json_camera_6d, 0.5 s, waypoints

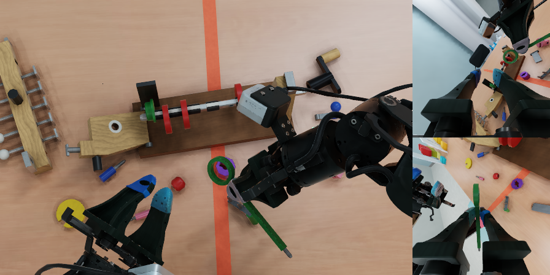R 39 62 799, -68 36 64, 57 -30 77, 7. L -57 61 754, 54 -82 21, 55 53 65, 21. Camera 918, 0 -30 -95
{"right": {"position": [0.039, 0.062, 0.799], "rotation": [-0.469, -0.883, -0.002, 0.568, -0.304, 0.765], "gripper": 0.007}, "left": {"position": [-0.057, 0.061, 0.754], "rotation": [0.639, 0.238, -0.731, 0.548, 0.527, 0.650], "gripper": 0.021}}

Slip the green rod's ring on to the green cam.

{"right": {"position": [-0.009, 0.022, 0.787], "rotation": [-0.072, -0.934, 0.349, 0.608, 0.236, 0.758], "gripper": 0.000}, "left": {"position": [-0.057, 0.061, 0.753], "rotation": [0.639, 0.237, -0.732, 0.548, 0.527, 0.649], "gripper": 0.021}}
